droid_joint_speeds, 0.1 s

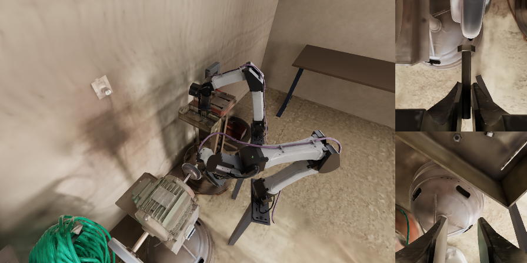R joints -6 107 78 -52 17 72, 364 -268 1070, 12 -31 -94, -98 -18 -7, 26. L joints 17 58 49 -46 24 29, 247 233 1164, 63 -22 -74, -33 -94 0, 8. Camera 223 581 1834, 14 -66 -73, -98 -21 0

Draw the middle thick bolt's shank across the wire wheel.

[-0.09, 0.28, -0.40, 0.66, 0.04, 0.07, 0.70, 0.00, 0.00, 0.00, 0.00, 0.00, 0.00, 1.00]
